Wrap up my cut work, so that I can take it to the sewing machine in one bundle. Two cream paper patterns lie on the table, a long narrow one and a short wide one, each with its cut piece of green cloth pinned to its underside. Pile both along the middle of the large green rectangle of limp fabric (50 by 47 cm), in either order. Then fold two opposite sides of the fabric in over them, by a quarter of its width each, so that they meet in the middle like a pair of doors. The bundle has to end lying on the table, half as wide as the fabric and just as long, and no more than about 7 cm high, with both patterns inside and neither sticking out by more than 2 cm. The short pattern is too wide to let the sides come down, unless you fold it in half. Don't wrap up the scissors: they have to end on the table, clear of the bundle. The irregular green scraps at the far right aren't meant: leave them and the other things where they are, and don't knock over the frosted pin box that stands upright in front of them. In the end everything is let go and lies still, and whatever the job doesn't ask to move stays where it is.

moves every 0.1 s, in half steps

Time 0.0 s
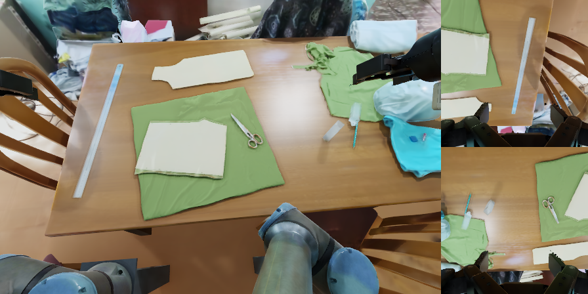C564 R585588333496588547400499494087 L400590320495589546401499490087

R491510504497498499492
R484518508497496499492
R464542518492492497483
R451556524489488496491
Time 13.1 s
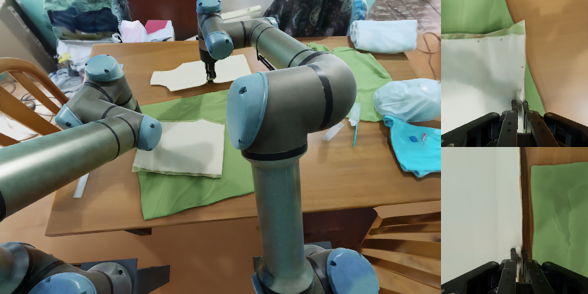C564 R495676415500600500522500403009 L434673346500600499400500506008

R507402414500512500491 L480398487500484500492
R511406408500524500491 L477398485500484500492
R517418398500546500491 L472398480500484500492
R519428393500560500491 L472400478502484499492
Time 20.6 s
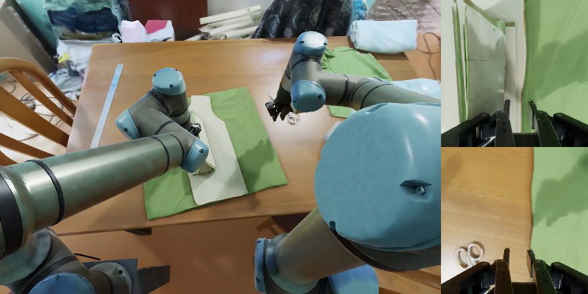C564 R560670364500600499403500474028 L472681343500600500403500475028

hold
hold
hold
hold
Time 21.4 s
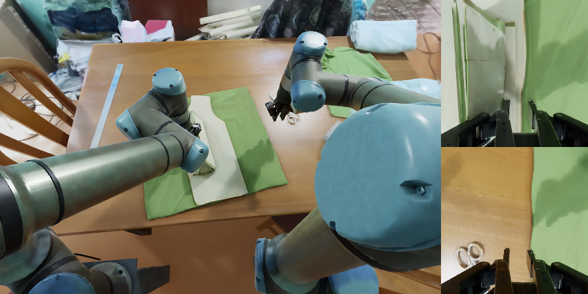C564 R560670364500600500403500474028 L472681343500600500403500475028

hold
hold
L508500503500500500472
L518500505500500500472
L516498506500500500473
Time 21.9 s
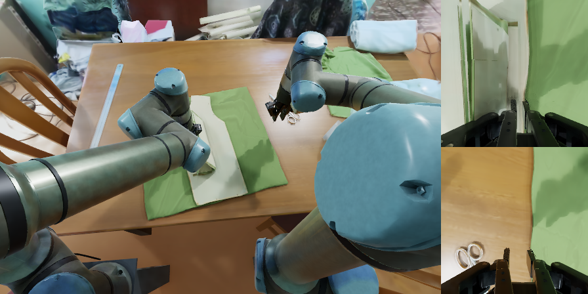C564 R560670364500600500403500474028 L474681343500600500403500475011

L508498503500500500490
hold
hold
hold
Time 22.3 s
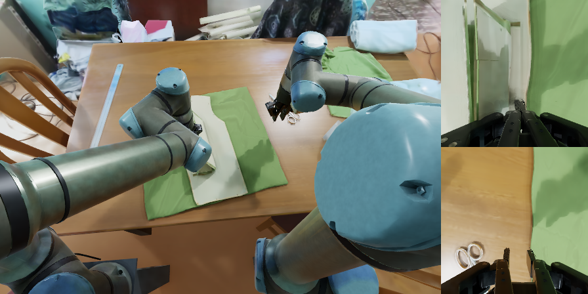C564 R560670364500600500403500474028 L474681343500600500403500475000

hold
hold
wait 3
L500490500
L500482500
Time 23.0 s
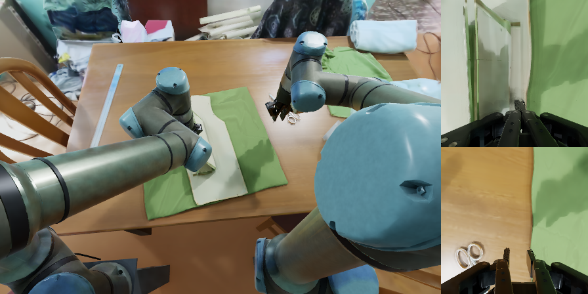C564 R560670364500600500403500474028 L474680343500600500403500475000

L505460502
L508444503
L529440508
L544450512
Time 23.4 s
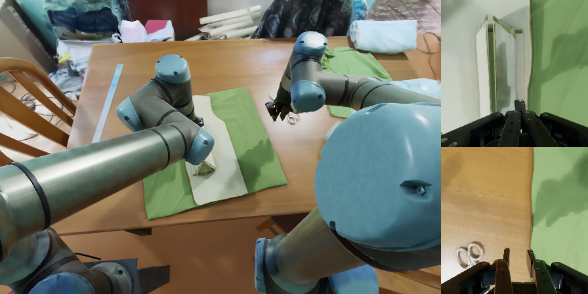C564 R560670364500600500403500474028 L477671344500600500403500475000

L562472517
L564488518
L569500518
L569504518
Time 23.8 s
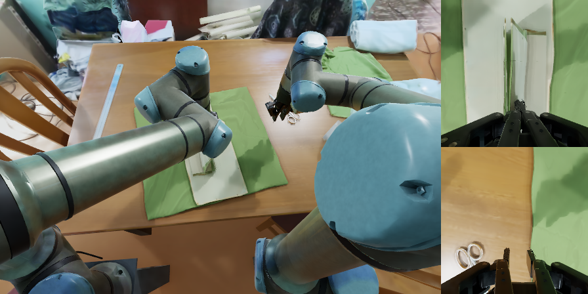C564 R560670364500600500403500474028 L488668347500600500403500475000

L566508517
L564510518
L549508514
L536506509
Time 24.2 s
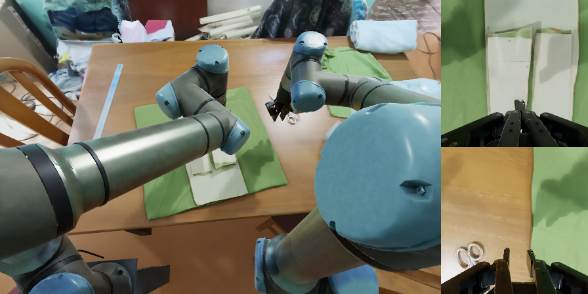C564 R560670364500600500403500474028 L499670350500600500403500475000

L515502504
L507502501
hold
hold
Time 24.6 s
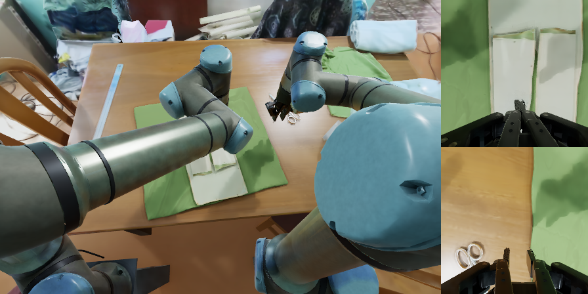C564 R560670364500600500403500474028 L501670351500600500403500475000

R486510498 L484498494500500500514
R474520497500498500500 L469494491500500500505
R455552495 L430490481500500500510
R445574493 L406486472
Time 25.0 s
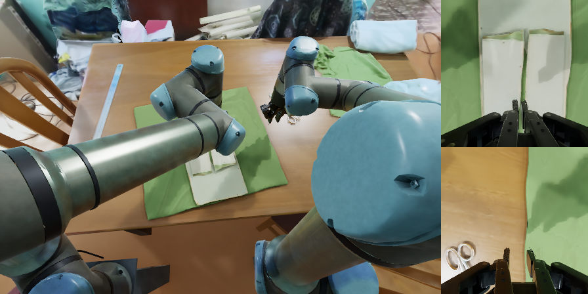C564 R555675364500600500404500473028 L493669349500600500403500475009

R457578494 L377486462500498500511
R476566496 L368488458500498500506
R493542499 L360494455500498500511
R495528498 L361496452500500500505
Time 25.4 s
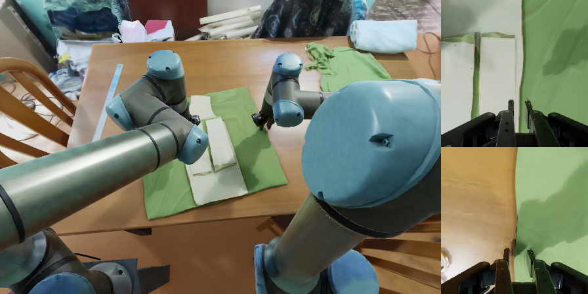C564 R551685364500600500404500473028 L469667341500600500403500474020

R497512499 L361500452500498500511
R499512498 L363502451500498500506
R499508498 L372506453500498500506
R499508498 L382508455
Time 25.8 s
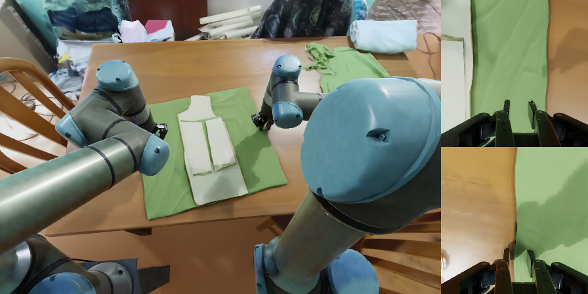C564 R550687364500600500404500473028 L445668332500600499404499473028

R499506498500498500472 L415508468
R499506498500498500472 L440506478
R499504498500500500473 L475502490
R497500495498500501486 L488500495
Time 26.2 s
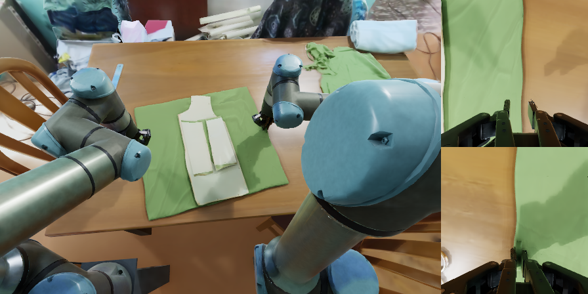C564 R551686364501600501404501473009 L435669329500600499404499473028

R498502496498500501491
R498502496498500501491
R501498497498500501491
hold
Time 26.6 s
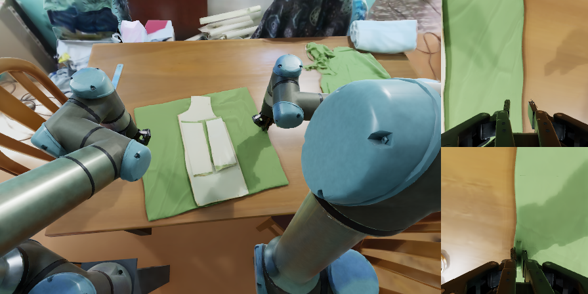C564 R551686363500600500404500473009 L435669328500600500404500473028

hold
hold
hold
R501484502
R501470502
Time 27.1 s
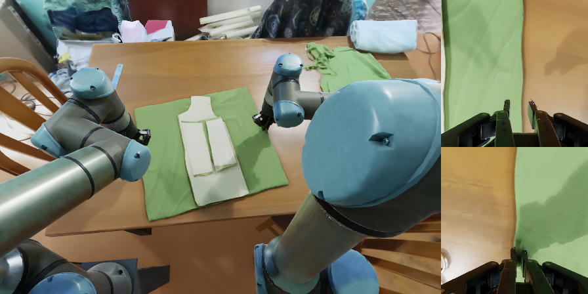C564 R551685363500600499404500473009 L435669328500600499404499473028

R496436500
R488412497
R466392490
R448392485
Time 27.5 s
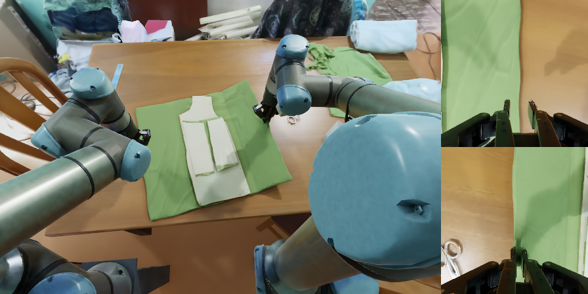C564 R547669362500600499404500473009 L435669328500600499404499473028

R423406480
R410418475
R392446470
R384460468
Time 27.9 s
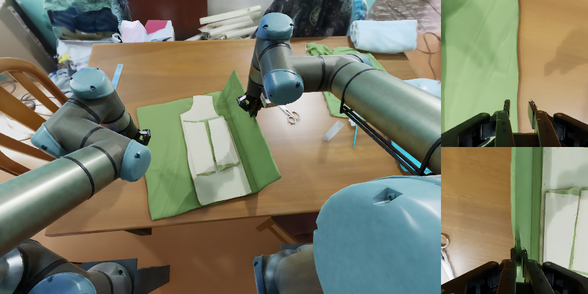C564 R530655358500600500404500473009 L435669328500600499404499473028

R380494468
R381512467
R387544469
R394560470
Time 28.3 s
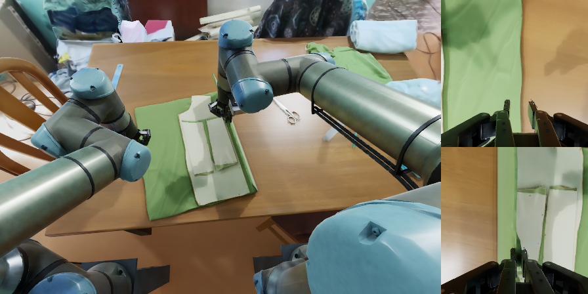C564 R511656352500600500404500473009 L435669328500600499404499473028

R414580475
R431590478
R460574486
R475556490
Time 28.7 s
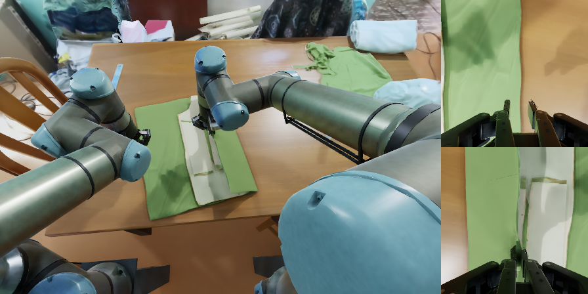C564 R497671349500600500404500472009 L435669328500600499404499473028

R492528493499500498519
R496514495499500498519
R498504496500500500519
R499504498500500500510
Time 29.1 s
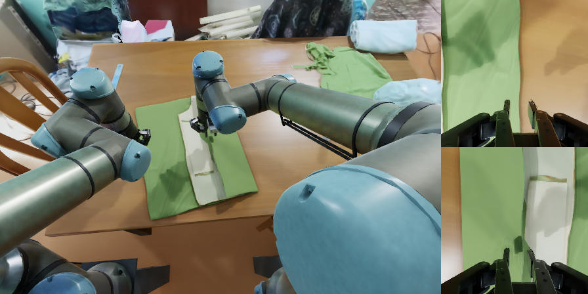C564 R497673348500600500404500472028 L435669328500600499404499473028

hold
hold
hold
hold
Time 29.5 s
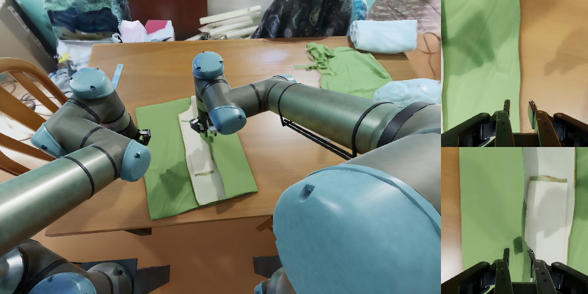C564 R497674348500600500404500472028 L435669328500600499404499473028

hold
hold
hold
hold
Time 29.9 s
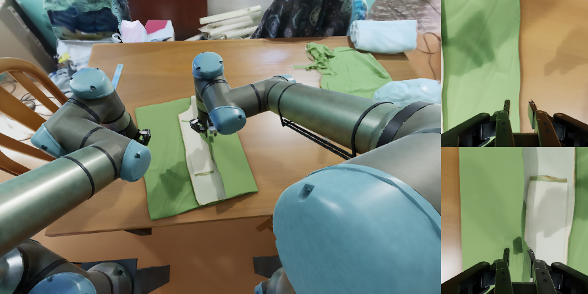C564 R497674348500600500404500472028 L435669328500600499404499473028

hold
R503482501 L500512504
R506466499 L499524507
R533430499 L499554512
R558410501 L497574512
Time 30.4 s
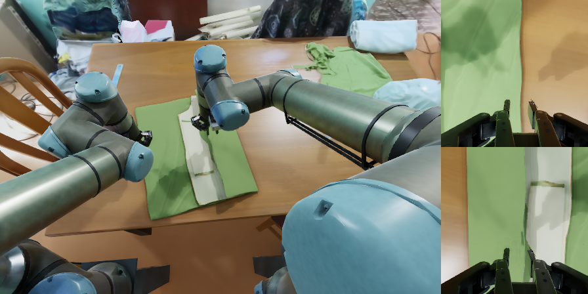C564 R498669348500600499404500472028 L435673329500600500404500473028

R592402502500500500516 L498574510
R610410502500500500516 L498560505
R629424499500500500531 L499536503
R634434497501500502518 L498524501
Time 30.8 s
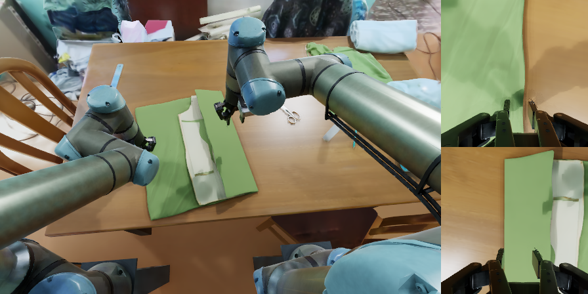C564 R520651348500600499404500472050 L435685331500600500404500473028

R639444497500500500531 L498510501
R640448499500500500519 L497508499
R634456497500500500527 L498506501
R627462496500500500515 L498506501
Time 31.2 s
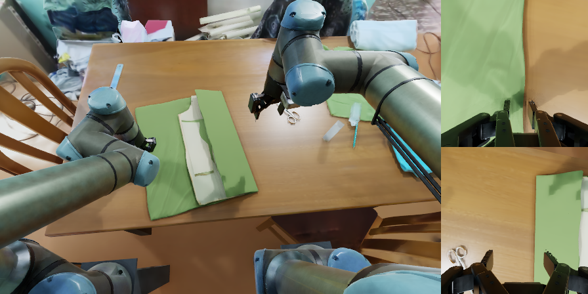C564 R542643348500600499404500473076 L435686331500600500404500473028

R594474496500500500512 L500504500500498500472
R566482499 L500502500502498499472
R531490500 L499502498500498500473
R513494500 L497502499500500500489
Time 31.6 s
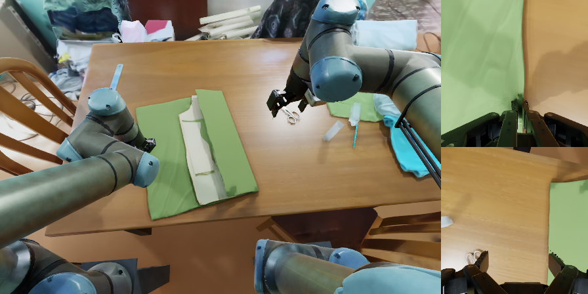C564 R556639347500600499404500473087 L435686331500600500404500473009

L499502498500500500491
L501500502500500500491
L500500500500500500491
hold
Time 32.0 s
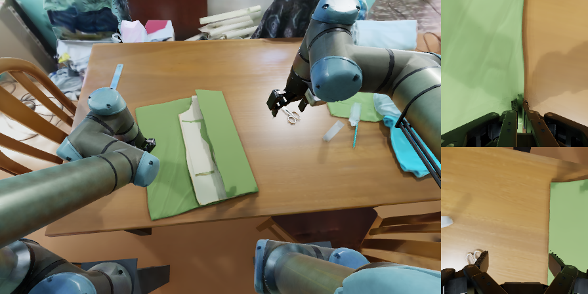C564 R556639347500600499404500473087 L435686331500600500404500473009

hold
L498488501
L498474501
L503442501
